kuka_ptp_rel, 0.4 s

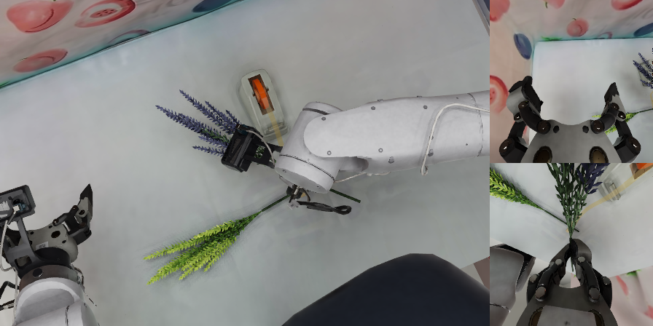R joints -22 -50 6 -109 -25 33 86, 324 -124 106, 0 0 -100, 61 -79 0, 1. L joints 89 -85 -93 -126 78 -7 -63, 457 240 217, 80 -13 -59, -15 -99 1, 121. Camera 225 34 1160, 15 -8 -99, -47 -88 0

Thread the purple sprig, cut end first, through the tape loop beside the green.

R: PTP_REL {A1 6.25, A2 -10.00, A3 -7.51, A4 6.87, A5 3.41, A6 -10.58, A7 -2.72}
R: GRIP(0.0)
